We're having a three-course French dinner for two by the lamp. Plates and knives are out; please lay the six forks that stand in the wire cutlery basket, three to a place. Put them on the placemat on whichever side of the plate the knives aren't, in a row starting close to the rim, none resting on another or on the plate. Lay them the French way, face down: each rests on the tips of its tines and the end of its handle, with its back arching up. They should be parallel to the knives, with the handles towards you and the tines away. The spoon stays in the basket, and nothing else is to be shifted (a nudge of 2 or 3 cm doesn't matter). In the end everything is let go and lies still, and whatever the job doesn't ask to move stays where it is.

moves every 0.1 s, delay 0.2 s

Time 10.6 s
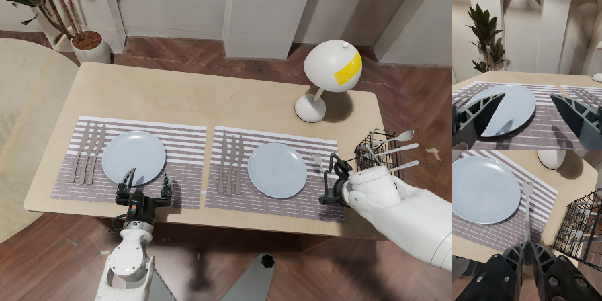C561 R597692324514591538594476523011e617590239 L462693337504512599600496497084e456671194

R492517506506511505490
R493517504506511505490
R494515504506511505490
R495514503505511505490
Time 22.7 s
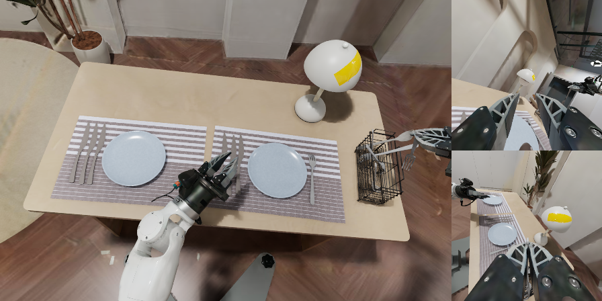C561 R621633338437557552541468585004e617606241 L524662335568477570552447432029e462673213

R486506497500484486497 L517494502501507494500
R485506498500484486497 L516495502501507494500
R485506497500485486497 L515494502502506494500
R486506497501485486497 L514494502502506494500
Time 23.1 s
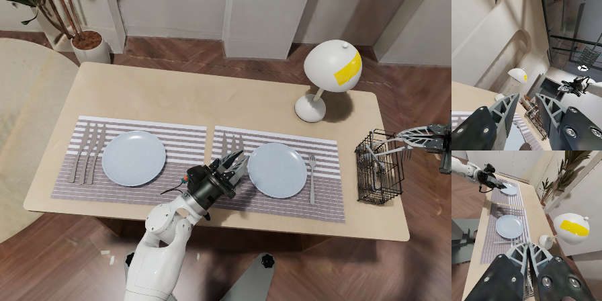C561 R615636337439569538514462591004e616597245 L531660335572470562540444427029e464673218

R483505498502484487497 L514495502501507494500
R482505499502485487497 L513495503501507495500
R482505499503485487497 L512495503501507495500
R481505499504484487497 L511495502501507494500
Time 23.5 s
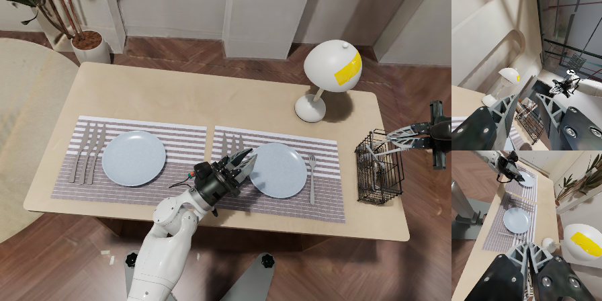C561 R609638336447580527487460591004e614592246 L536658336575463555528443423029e466672225

R482505499504485488497 L510496502501507494500
R482505499504485488497 L510496503501506495500
R482506498504485487497 L509496503502506495500
R481506498504485487497e499488498 L508495502502507494500e498494520
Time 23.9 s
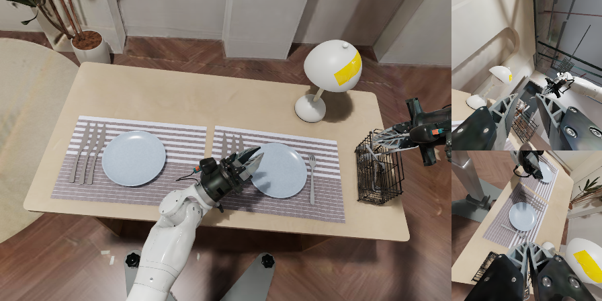C561 R604641336456587522464460584004e614590246 L540656336577457548517442420029e467671231

R482506498505485488497e499488497 L507497503501506494500e498494520
R484507497505485487497 L508498502501506496500
R483507498505485487497 L507498502501505496500
R483507498506485487497 L507496502501505496500
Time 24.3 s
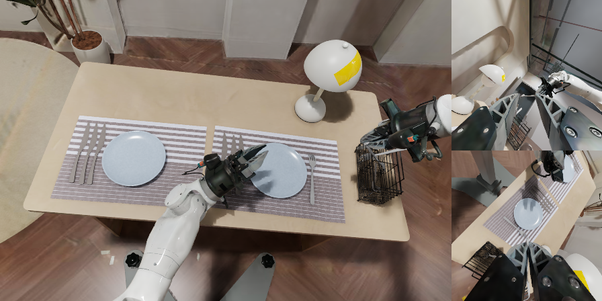C561 R596644336471594520437466570004e614587245 L543655337577449539503443418029e467668238

R482507498506485488497 L506497502500503498500
R482507497506486488497 L505496503
R483507498507486488497 L505497502
R482506498508486489497 L506497502500501499500
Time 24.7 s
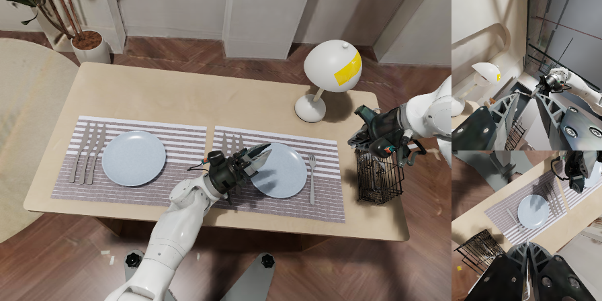C561 R591646336484596523420473554004e615587244 L545653337576447536499443418029e469666242

R482507498508486489497 L505497502
R482507498508486489497 L505496502e497498505
R482508497508487489497 L503498501e495499504
R483508497509487489497 L502501499
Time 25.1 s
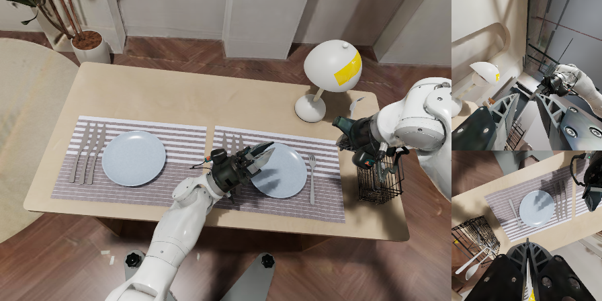C561 R584649337497594534406485532004e616588242 L547652338576446536498443418029e469666243

R482509497509486489497
R482509497509486489497
R482509497510487490497
R482510496510487490497
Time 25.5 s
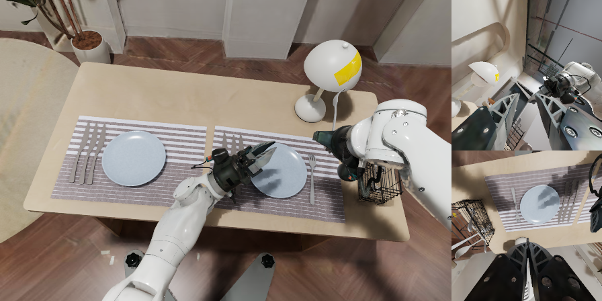C561 R578651337505588548401499512004e617590240 L547652338576446536498443418029e468666244

R482511495510487490497
R482511496510487491497
R483511496510488491497
R483511495511488491497
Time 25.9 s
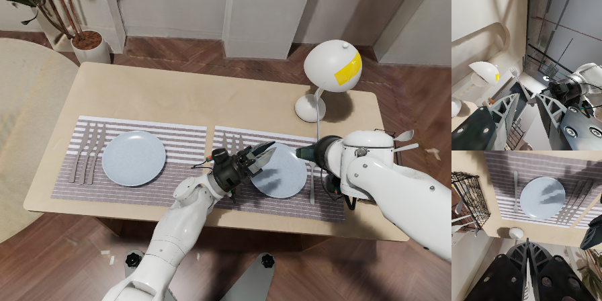C561 R572654337508579561401512497004e618592239 L547652338576446536498443418029e468666244

R483511495511487491497
R484511495510488492497 Le494500503
R485509495511488493497 Le494500503
R486509495512488493497 L502500499
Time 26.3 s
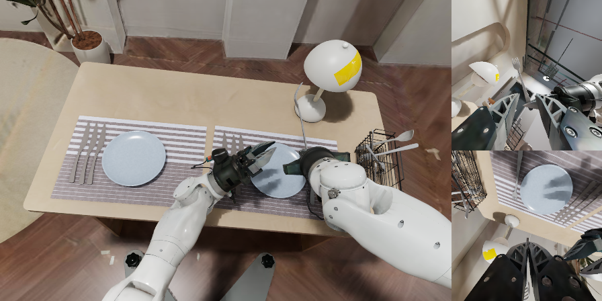C561 R566656338506565575406528483004e619595237 L546652338576446536498442418029e468666244

R489510495512488493497
R490509495510489494497
R495508495506494496497
R495506497505496497497
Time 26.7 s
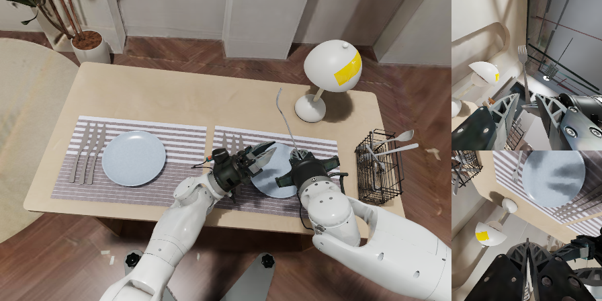C561 R561657338498549587413543474004e620598236 L547652338576446536498443418029e467666245

R494504498506495497497
R494505497504495498497
R494505497502497499497
R494504498
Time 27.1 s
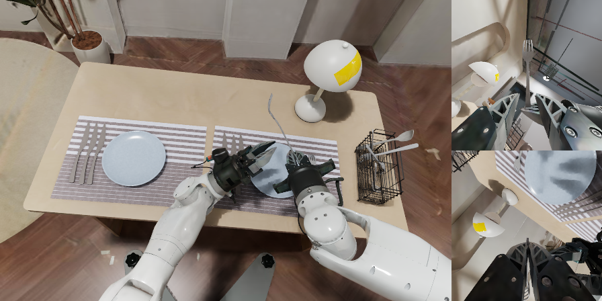C561 R558658337494542590417549472004e620599235 L547652338576446536498443418029e467666245

R495503498
R497502499
R499502499
hold
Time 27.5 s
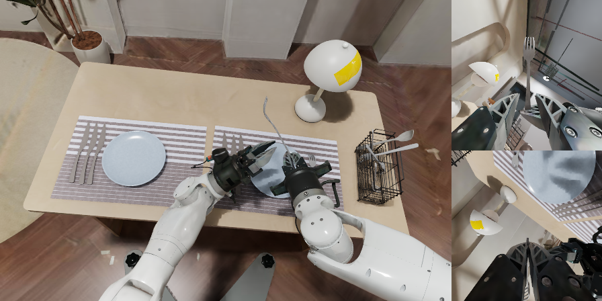C561 R557659337494541591418549472004e619599236 L547652338576446536498443418029e467666245

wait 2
L504496502
L509491505
L511489505501500500500
L510491504
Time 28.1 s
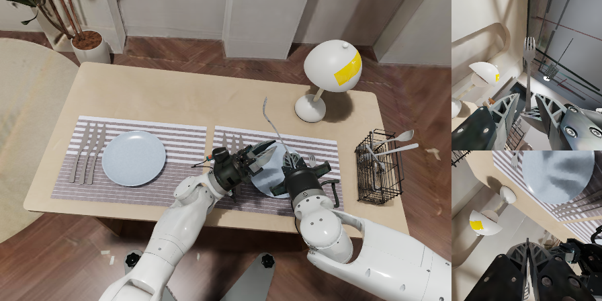C561 R557659337494542591418549472004e619599236 L549650339576446536498443418029e468665246

L507494503
L506495502
L504498501501500500472
L502500500501500500472
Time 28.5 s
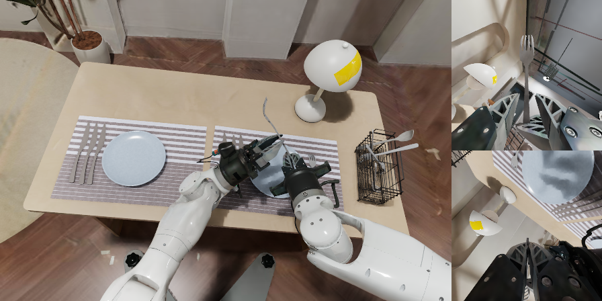C561 R557659337494542591418549472004e619599236 L551647341576446536499444417022e469664247

L501501499500501500485
L501500499500501500493
L501500499500501500493
L501500499500500500493
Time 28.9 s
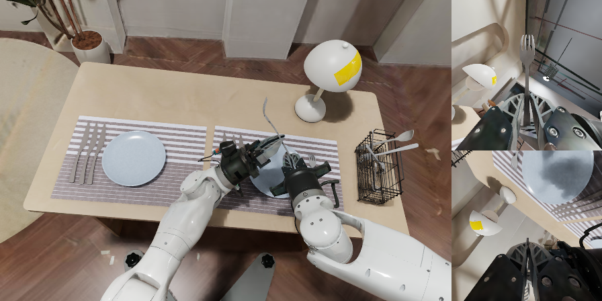C561 R557660337494542591418549472004e620599236 L551647341576446535498444417009e469663248

R500499499500499500525
R500499499500499500525
R501496493500500500518
R502494487
R502493485499500501500 L496503500498500502493
R503493485498501502500 L492506500497499504493
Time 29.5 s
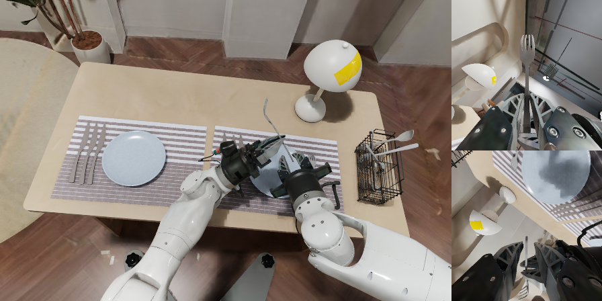C561 R557658333493542590418549471027e621600232 L552647340576446535498444417009e468664247

R504494487494501506500 L487509501497498505493
R505495489491502509500 L486509500496498506493
R509493493490503512500 L483510501494498509493
R509494493488503514500 L481510500494498510493e476509486
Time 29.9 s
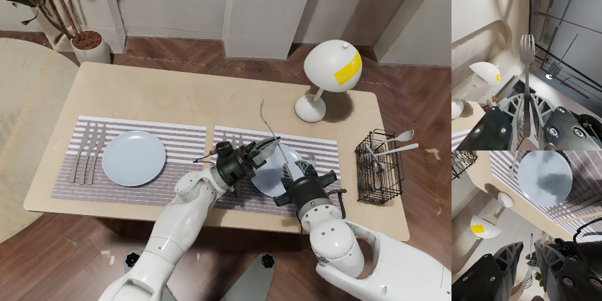C561 R558657328490551586413537468027e623601224 L547651341580455540505439421009e463667243

R513494496488504514500 L478510500494497510493
R514494498489504515500 L479510499493497511493
R515495499490504515500 L478509500493497510493
R515496499490504515500 L477507500494497510493
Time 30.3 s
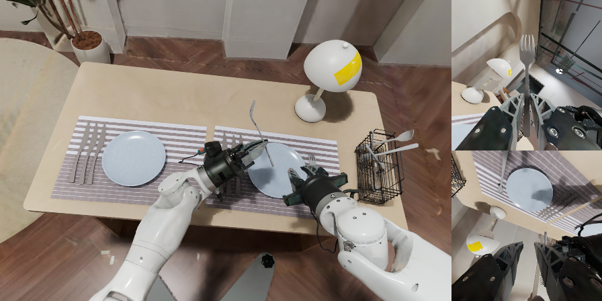C561 R561657325482562577406514467027e624602217 L540655341584471545516433427009e456669239

R515497499490505516500 L477508501494497511493
R516497500491505516500 L477507501494497510493
R516498500491505516500 L477507501494497510493
R516499501491506517500 L477507500493497511493
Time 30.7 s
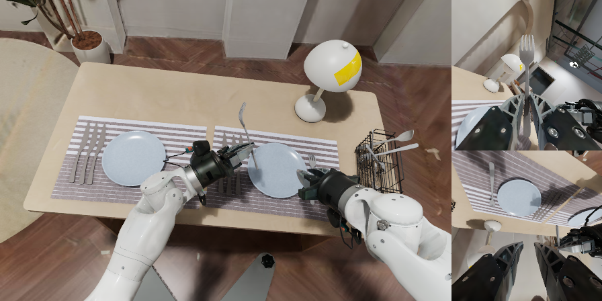C561 R566656323471567568405487472027e624604211 L532659341586488550529431434009e450670235

R516499501492506517500 L476506501493497510493
R516500501492506517500 L476506501494497510493
R516500501493507517500 L476507501494497511493
R516501500493507517500 L477506501494497510493
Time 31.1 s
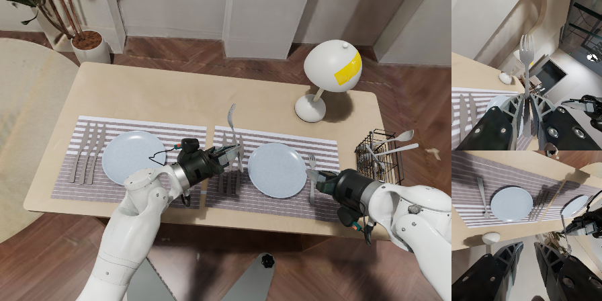C561 R571656323459566563410460483027e624605208 L523663342584508553543430443008e445671233

R515502499493507517500 L477506502494497510493
R515502500493508517500 L476507502493497510493
R515503500494508517500e500496496 L476506502494497510493e482494507
R515503500494509517500e500496496 L477505502494497511493e479493508
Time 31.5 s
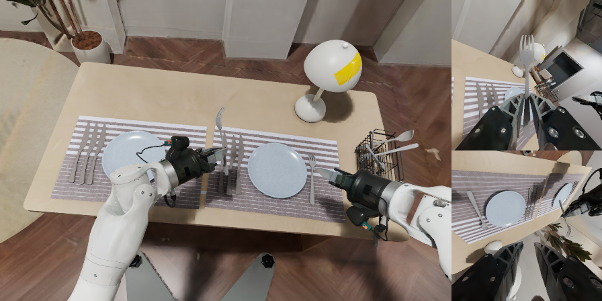C561 R576656323447558562425434498027e623606206 L513668342579528554556432453008e441670234

R516504500494509516500 L478508501494498512493
R516503501496509517500 L480505501494498511493
R516504501496510517500 L477507503494497510493
R516504500495511516500 L478506503495497510493
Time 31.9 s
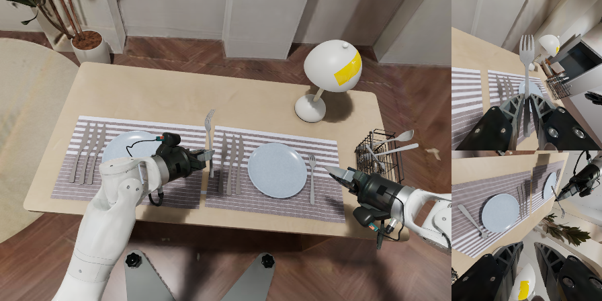C561 R581656323442549565441419509027e623605205 L506671342572544553567438460009e436667236

R515503500496511516500 L478509502494498512493e469482514
R515503501497511516500 L479509501494498512493e470481516
R515504501496512516500 L479510503494497512493
R515504501496512516500 L481511502493498511493
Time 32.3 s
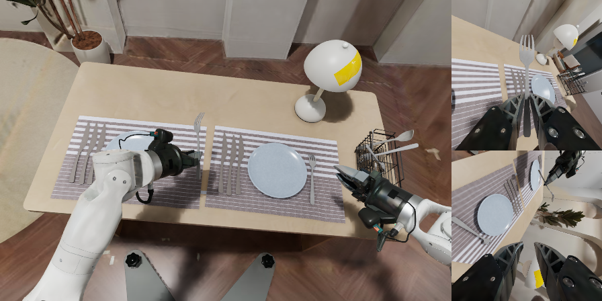C561 R586657324442539571465409521027e623606203 L497675342562559551578446468008e428662241

R515504500497512515500 L482510502493498511493e483483515
R516504500497513515500 L480512503494497512493
R515504500498514514500 L482512503494497511493
R513504501498514514500 L484512502493498510493e490483515
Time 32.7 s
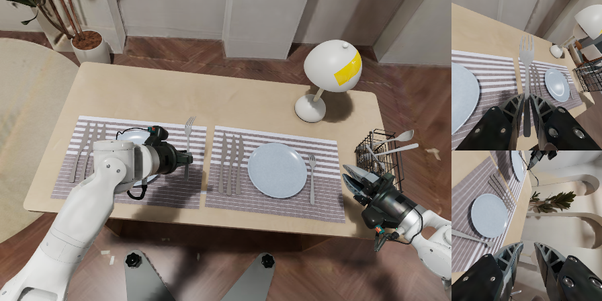C561 R592657325448529580492405529027e623606201 L489680342550574546587456476008e422656247

R512504500497513514500e500495497 L484512502493498511493e488480517
R512504501497514513500e500495498 L483512503494497512493
R512504501497514513500 L487512503494497511493
R511503501498514513500 L490512503493497511493e498482519
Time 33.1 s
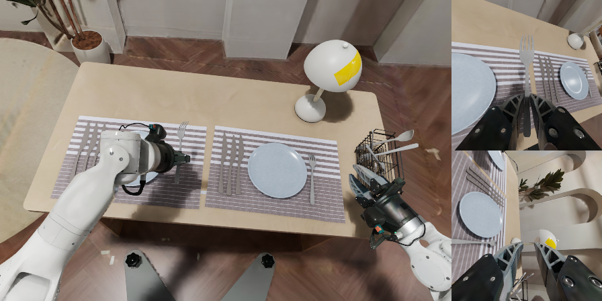C561 R598659326462521590520407531027e622605199 L483687343534586539594470483008e420649254

R513504501497515512500 L491511502493498511493e497478521
R512504501497515512500 L487511504494498512493
R512503501497516511500 L490511503494497511493
R512503502497516511500 L494511502493497511493e508482521
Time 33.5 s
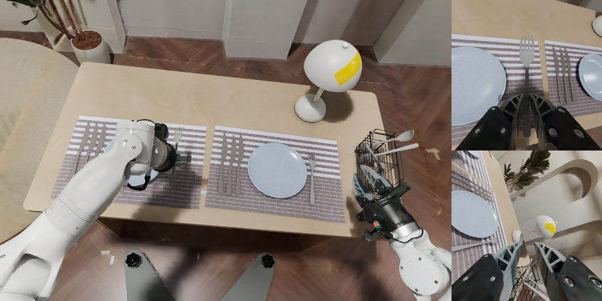C561 R604661327480520596543414527027e622605198 L479692343519593531598484489008e421643262

R511502503497516511500 L495509502494498510493e506479521
R511503503496516510500 L491508504495498510493
R509502503496515509500 L494508503495498509493
R510501504496516509500 L495509502496498508493
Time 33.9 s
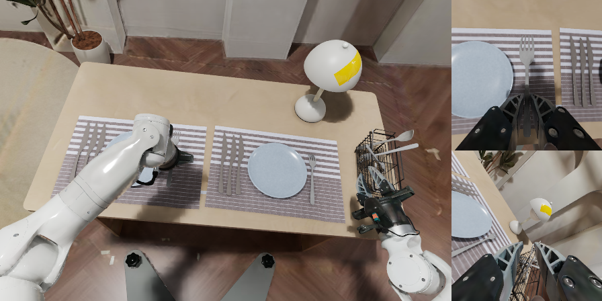C561 R609663328498523597560423520027e622606199 L477696343506597523600496492008e424639267

R510502505496516509500 L496508502498499504493e501484511
R509502505495516508500 L496507502e495482508
R509503505494516508500 L492505504
R508501506494515508500 L496506502500499502493
